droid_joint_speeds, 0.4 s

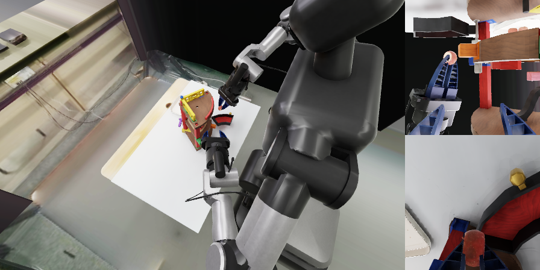R joints -46 -69 70 -123 -42 58 96, 327 -188 108, 27 11 -95, -91 36 -22, 12. L joints -5 56 -52 -123 31 7 -86, 275 9 171, 46 -80 -39, 87 50 1, 54. Camera 104 436 910, 24 -45 -86, -88 -47 0

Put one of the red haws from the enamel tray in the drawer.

[0.04, 0.29, 0.06, 0.05, 0.23, 0.16, 0.16, 0.95, 0.00, 0.00, 0.00, 0.00, 0.00, 0.00, 0.00, 0.46]
